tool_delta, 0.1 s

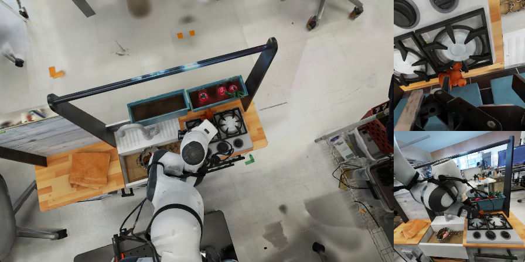R -7 991 243, 2 91 41, -100 1 3, 88. Camera 1232, 0 97 24, 100 0 0

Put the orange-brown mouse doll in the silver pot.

R479476520500492497499
